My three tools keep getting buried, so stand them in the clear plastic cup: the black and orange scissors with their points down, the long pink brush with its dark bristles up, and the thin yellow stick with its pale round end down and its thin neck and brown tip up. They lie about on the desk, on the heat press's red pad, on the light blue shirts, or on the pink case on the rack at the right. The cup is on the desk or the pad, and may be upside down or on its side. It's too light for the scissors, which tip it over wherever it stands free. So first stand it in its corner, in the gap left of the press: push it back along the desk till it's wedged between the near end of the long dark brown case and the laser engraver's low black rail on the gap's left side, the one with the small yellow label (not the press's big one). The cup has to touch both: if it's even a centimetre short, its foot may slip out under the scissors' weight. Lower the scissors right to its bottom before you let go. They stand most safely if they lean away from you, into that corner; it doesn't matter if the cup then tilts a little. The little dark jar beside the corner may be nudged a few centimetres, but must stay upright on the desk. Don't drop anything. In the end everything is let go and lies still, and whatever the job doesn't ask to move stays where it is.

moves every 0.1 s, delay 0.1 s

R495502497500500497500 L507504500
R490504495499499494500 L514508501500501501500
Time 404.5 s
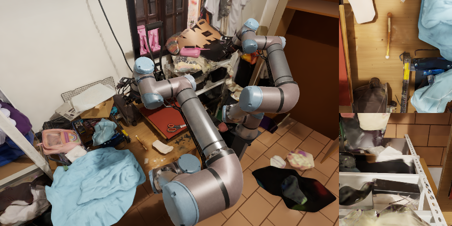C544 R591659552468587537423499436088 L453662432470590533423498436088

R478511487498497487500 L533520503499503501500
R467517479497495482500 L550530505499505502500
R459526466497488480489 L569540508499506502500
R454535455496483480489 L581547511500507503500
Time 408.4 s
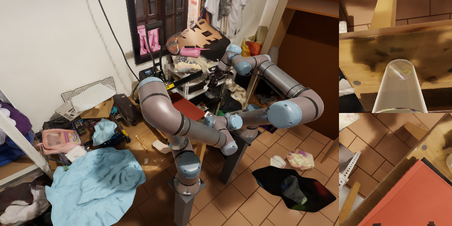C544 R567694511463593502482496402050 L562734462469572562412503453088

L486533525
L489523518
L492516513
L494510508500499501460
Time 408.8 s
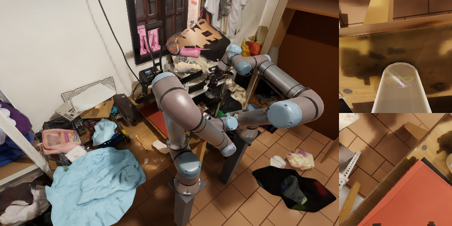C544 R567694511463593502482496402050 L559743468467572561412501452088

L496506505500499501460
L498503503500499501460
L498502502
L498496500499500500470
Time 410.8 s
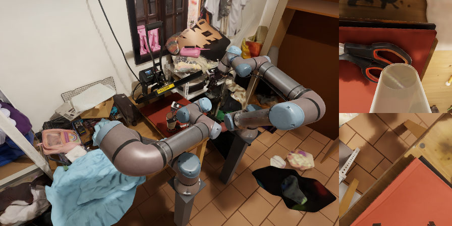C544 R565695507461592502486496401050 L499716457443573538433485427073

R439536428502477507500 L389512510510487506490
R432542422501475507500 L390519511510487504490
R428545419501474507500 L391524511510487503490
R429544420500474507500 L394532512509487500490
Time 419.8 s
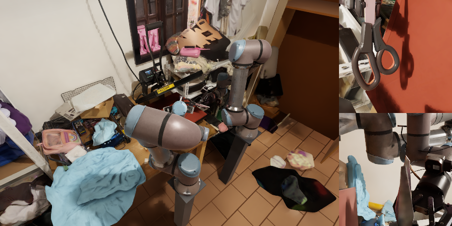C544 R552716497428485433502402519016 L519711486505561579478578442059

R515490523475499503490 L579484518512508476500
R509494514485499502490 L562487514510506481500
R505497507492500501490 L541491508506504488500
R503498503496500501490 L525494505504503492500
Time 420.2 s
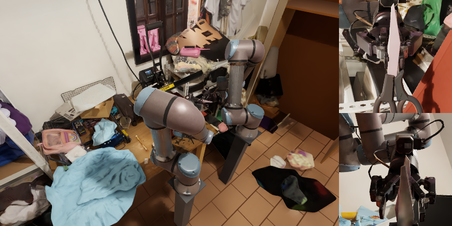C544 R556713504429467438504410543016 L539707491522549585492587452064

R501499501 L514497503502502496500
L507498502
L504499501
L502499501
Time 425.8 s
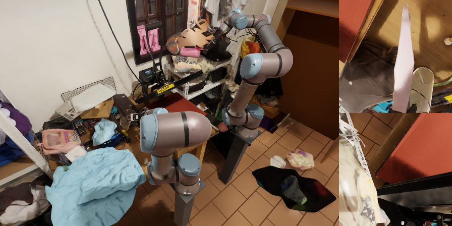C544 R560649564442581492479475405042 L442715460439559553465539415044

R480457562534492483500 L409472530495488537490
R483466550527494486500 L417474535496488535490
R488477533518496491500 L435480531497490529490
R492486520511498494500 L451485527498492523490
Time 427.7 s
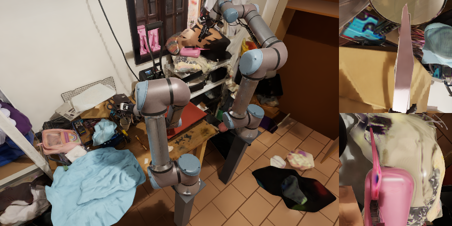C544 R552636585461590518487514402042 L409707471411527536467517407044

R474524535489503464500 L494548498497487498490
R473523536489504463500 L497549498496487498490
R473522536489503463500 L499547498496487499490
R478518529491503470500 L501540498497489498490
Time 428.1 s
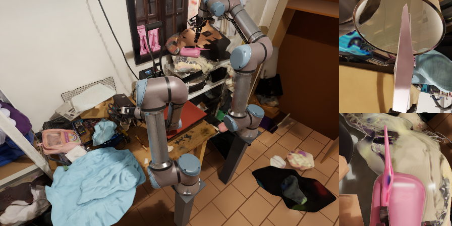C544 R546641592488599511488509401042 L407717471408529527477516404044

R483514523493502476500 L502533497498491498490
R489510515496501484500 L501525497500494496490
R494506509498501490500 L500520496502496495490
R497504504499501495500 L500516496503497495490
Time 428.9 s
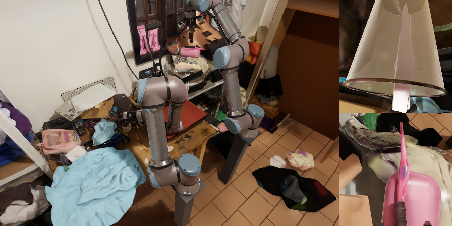C544 R541646599512599504487506401042 L408730469408535517488517402044

L499502498
hold
hold
hold
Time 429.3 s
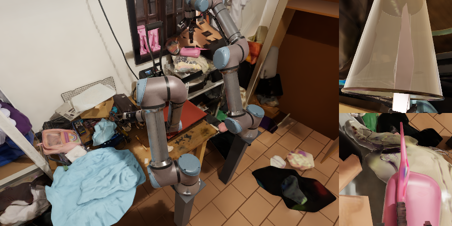C544 R541646599513599504487506401042 L407731469409537517489519402044

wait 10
L500499502498502501490
L500498504496504502490
L500495509492509505490
L499493514488513507490
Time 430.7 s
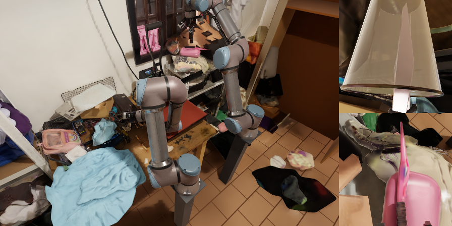C544 R541646599512599504487506401042 L407730469409536518488517402044

L500492518483517509490
L500491522479520510490
L501492522478520510490
L501494522477520510490
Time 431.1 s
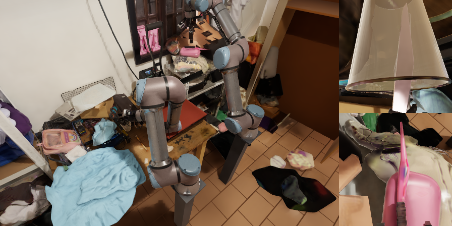C544 R541646599512599504487506401042 L407728473409533525474504403044

L502496519480517509490
L502498516483514508490
L502499512487510506490
L502500509490507504490
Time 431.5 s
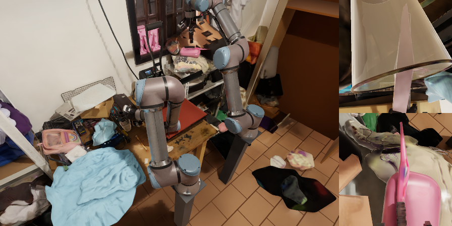C544 R541646599512599504487506401042 L408726478411532533461485409044

L501500506494505503490
L500501504496503501490
L500501500501499500490
L499501496505496498490
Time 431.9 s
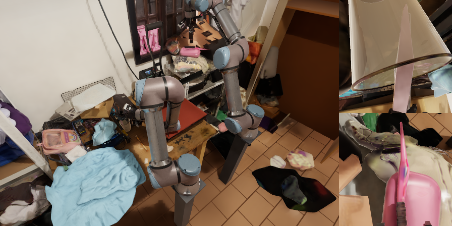C544 R541646599512599504487506401042 L408726479412531535457478412044

L499502488513489495490
L500504482520482493490
L501507477525477491490
L502508474528473490490
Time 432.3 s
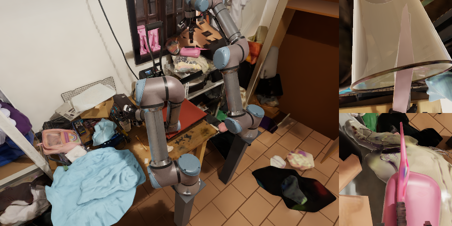C544 R541646599512599504487506401042 L408727477410531531464488408044

L503508477525476491490
L503508481520479493490
L503506487513486495490
L502504492508491497490
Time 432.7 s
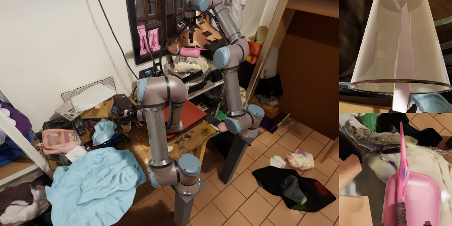C544 R541646599512599504487506401042 L408729472407533519483510402044

L502502496504495499490
L501501498502498499490
hold
hold
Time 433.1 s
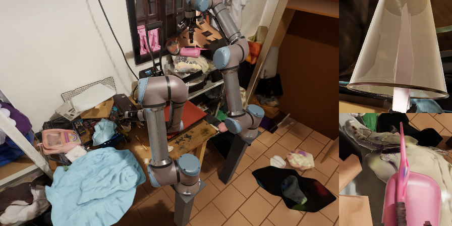C544 R541646599512599504487506401042 L409730470407533515489515402044

hold
hold
hold
hold
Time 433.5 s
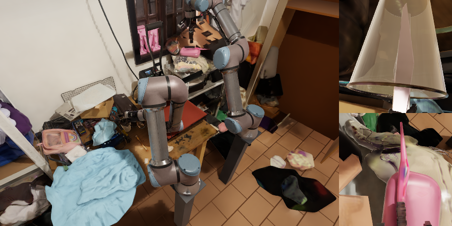C544 R541646599512599504487506401042 L409730470407534515489515402044

hold
L500500499501500500490
L500502497503500499490
L500503496505500497490
L500504495506500496490
L500505494507500495490
L500503495506500496490
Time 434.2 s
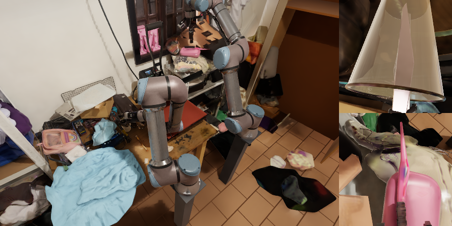C544 R541646599512599504487506401042 L409730469408535517489518402044

L500503496505500497490
L500502497504500498490
L500501498
hold
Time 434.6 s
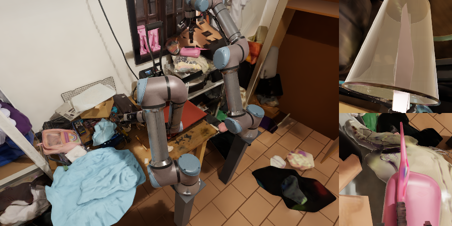C544 R541646599512599504487506401042 L409731468409537519490523403044

hold
L500500500500500500514
L500500500500500500512
L501499500500500500512
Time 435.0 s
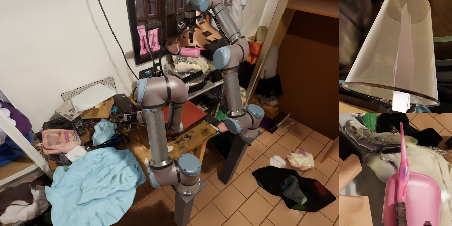C544 R541646599512599504487506401042 L409731468409537519490524404044

L501499500500500500512
L506498498500500500510
L512497497
L526493492501499499500
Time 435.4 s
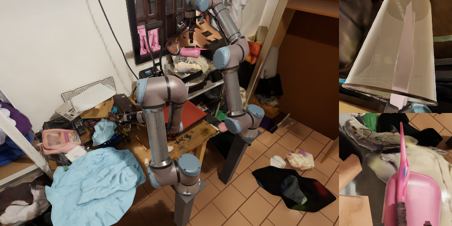C544 R541646599512599504487506401042 L409731468409537519490525404056

L538490487502499498500
L547492478509494492500
L552494470516490487500
L551500462525483480500
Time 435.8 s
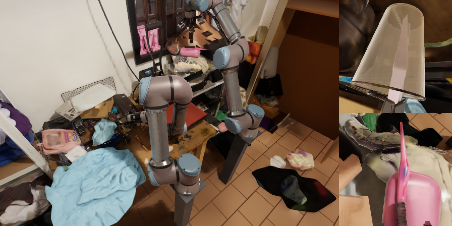C544 R541646599512599504487506401042 L417729465410539518492528404056

L549505455531477474500
L545509452535472470495
L542511450537468468495
L540512451537464467493
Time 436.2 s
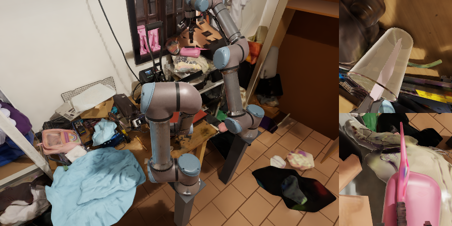C544 R541646599512599504487506401042 L429729456416552515515550414056

L538512453536462466490
L537512455534459466494
L535512457533457465495
L535511460531455465495
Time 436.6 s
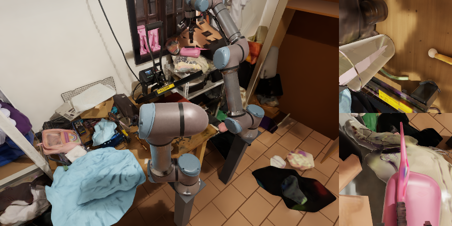C544 R541646599512599504487506401042 L439732445429570510554562443048

L534509463529454465500
L535508467527453466500
L535507469525452466500
L536506472523451466500
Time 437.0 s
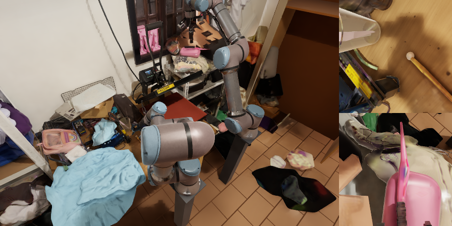C544 R541646599512599504487506401042 L447735436449586507585551485045

L536506474522450465500
L535504477519452466500
L534503480517454467500
L528501485513463473500
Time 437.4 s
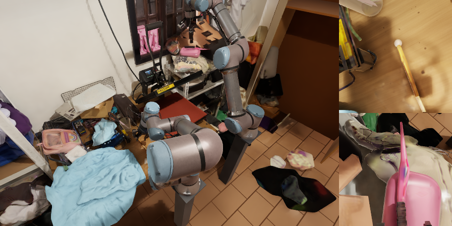C544 R541646599512599504487506401042 L456736429472596508592524530045

L523500489509470478500
L515499493506481486500
L509499496503488491500
L505499498502494495500
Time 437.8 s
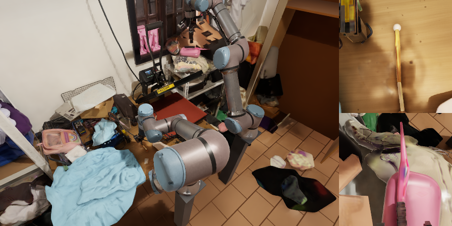C544 R541646599512599504487506401042 L461737426489599512583503555045

L502499500501497498500
hold
hold
hold
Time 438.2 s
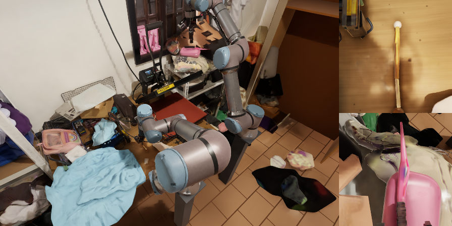C544 R541646599512599504487506401042 L462736426491599513581500558045

hold
R505503500499500498500 L498505503
R510506499498500496500 L496509505
R522517498496500492500 L492523512502500501500
R532528497494500488500 L488535516503500502500
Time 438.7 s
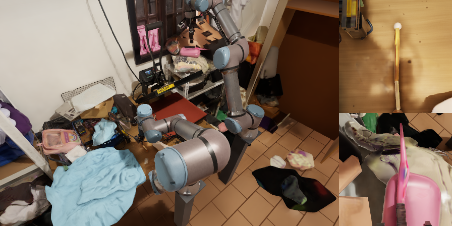C544 R542646599514599504487505401042 L462737427491599513581500559045

R535535496493500486500 L485548519503500503500
R536537495493500485500 L484557520504500503500
R528532496495500488500 L486555517503500503500
R520525497496500491500 L488551514503500503500
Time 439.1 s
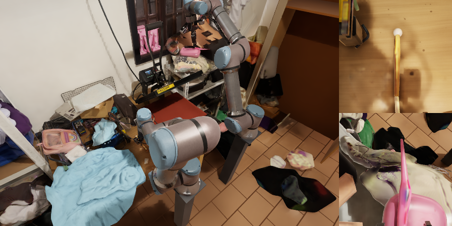C544 R549654598524597498487501401042 L459747431489598516581500559045

R512515498498500495460 L492539509
R507509499499500497460 L495528505
R504504500500500499460 L497518502500500501460
R503502500 L498511500500500500460
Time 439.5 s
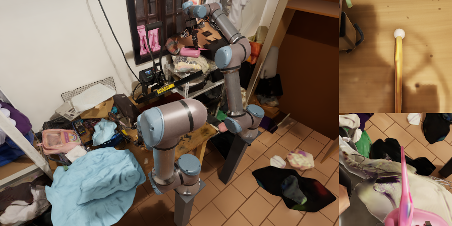C544 R553659598530595496488500401037 L456757434487597518581500559045

R502500500500500500470 L499507499500500500460
R501501499500500500479 L500504499
R499495499500500500479 L500503499500500500468
R497489499500500500479 L500502499499500500483
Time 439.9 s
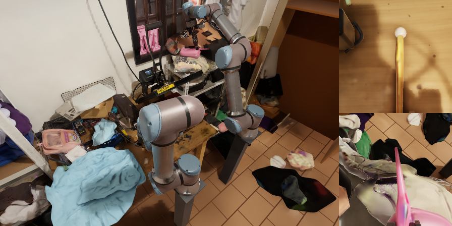C544 R553660598530595496487500401021 L456759435487597519581500559012

R494479490501501501490 L501497498499500500495
R490471480501502503490 L501492497499500500495
R487467457502504506490 L499481498498505503495
R486466437502506508490 L497471500498510506495
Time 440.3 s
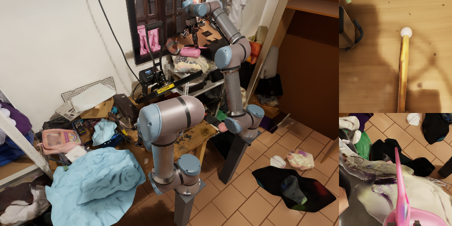C544 R552656596529596496487500401021 L456759434487598518581500559006

R484466417503509510490 L490464506496521512495
R483470403503510512490 L484461510495530516495
R480474396503512513490 L478460515492539521495
R478476392504512514490 L474460518491546524495
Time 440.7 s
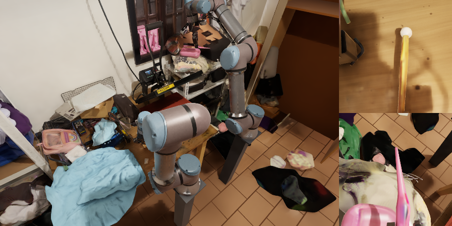C544 R549648578522598496480501402021 L454751435482597517588509546006

R474479390504513515490 L472460521489550527495
R472481390504514515490 L470460523488552528495
R468484390503514516490 L470460524487553529495
R466486390503515517490 L470459525487553529495
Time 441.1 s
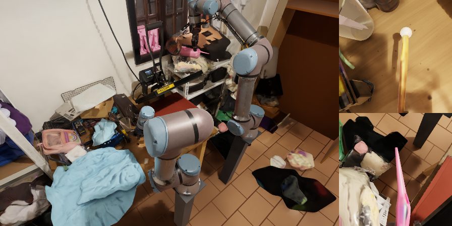C544 R543642552509600498470501405021 L447742439469593519595531507006

R463488391503516518490 L470457526486552530495
R462490391503516518490 L470456526485552530495
R459493392503517519490 L471455527484551531495
R458495393503517519490 L471454528483550532495
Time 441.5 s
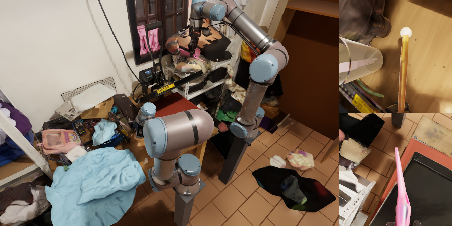C544 R535639526495600500458498409021 L440733445456587525578550463006

R455498394502517520490 L472454530482550533495
R454500395502517521490 L473454531481549534495
R454502400502517522490 L474455532480548535495
R455504405502516521490 L475455534480547536495
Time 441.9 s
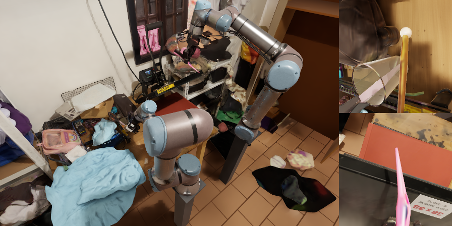C544 R523639497477597505445491417021 L432721453446576534534558425006

R463504422501513518490 L476457535479545537495
R470504438501511515490 L476459537479544537495
R481502459500507510490 L478464539478543539495
R489501475500504506490 L479467541477542539495
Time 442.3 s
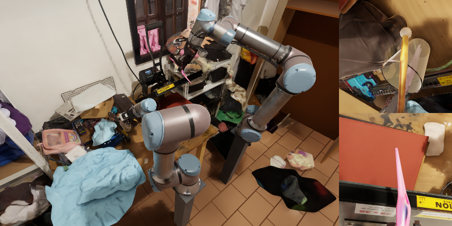C544 R515640480465593509438484423021 L427712460440567543491548413006

R494500487500502503490 L482474544476540541495
R497500494 L483480546476539542495
R499500497 L487488546477536541495
L489495546478533539495
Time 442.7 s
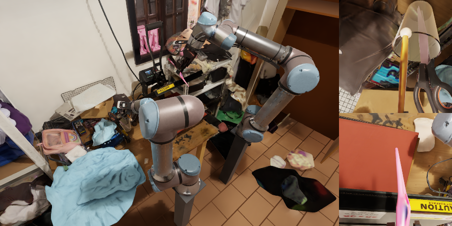C544 R513640476462592510437482425021 L422706470436556552449520416006

L492500538482526532495
L495502531486520526495
L498502521491513517495
L499501513495508510495
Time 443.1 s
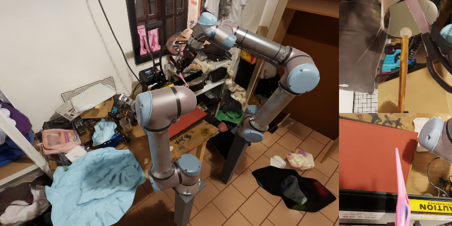C544 R513640476461592510437482425021 L420705480435547559429490430006

L500500508497505505495
L500499505499502503495
L500499503
hold
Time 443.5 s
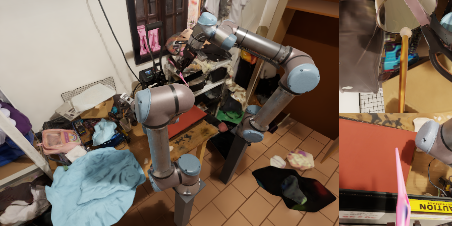C544 R513640476461592510437482425021 L420706482435545561427483434006

hold
hold
hold
hold
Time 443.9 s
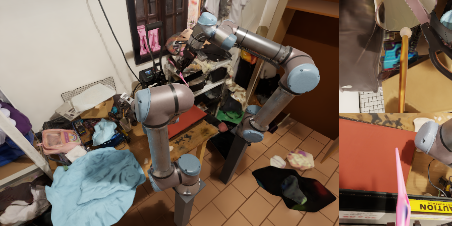C544 R513640476462592510437482425021 L420706482434544561427483434006

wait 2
L501505498501501498495
L501510497503501497495
L502524495506503495495
L502536493509504493495
L503548492510506494495
L504555492511507495495
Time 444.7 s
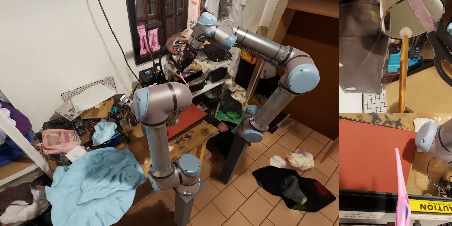C544 R513640476462592510437482425021 L420710482437544565425488435006

L504553493510507497495
L504549494509506498495
L503537495506504499495
L502526496504503499495
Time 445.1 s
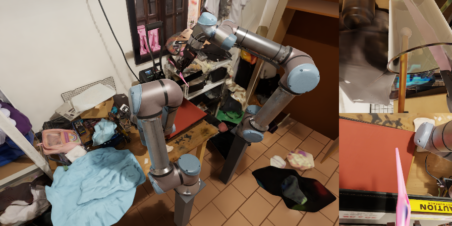C544 R513640476462592510437482425021 L421723481442539571421496438006

L501516496502502500514
L501509497501501500512
L500505497501501500512
L500503498500500500512
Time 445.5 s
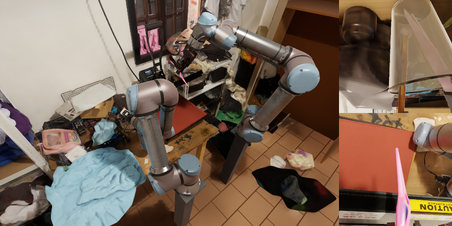C544 R513640476462592510437482425021 L421727480444538574420498440009

L503499494500500500505
L506496491
L512488480
L516479470499500499500
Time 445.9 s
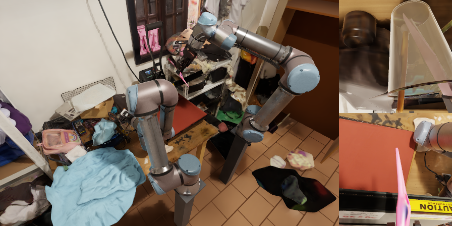C544 R513640476461592510437482425021 L422728479444538574420498440017

L515472454497499498500
L511467441495498496500
L501465427492496493500
L491464416490494490500
